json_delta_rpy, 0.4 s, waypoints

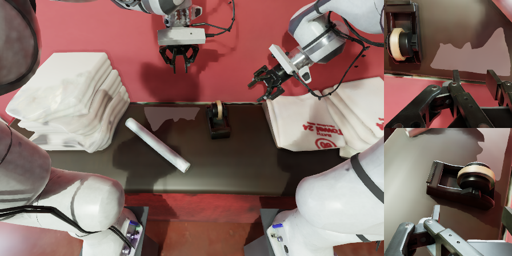R 492 -212 207, -12 69 -71, 94 32 15, 80. L 487 91 328, 1 1 -100, -11 99 1, 38. Camera -117 28 728, 63 3 -78, 2 -100 -2

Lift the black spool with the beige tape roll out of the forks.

{"right": {"position": {"x": 30.6, "y": 37.2, "z": -45.5}, "rotation": {"roll": 8.2, "pitch": 10.7, "yaw": -9.0}}, "left": {"position": {"x": -0.3, "y": -0.3, "z": 0.0}}}
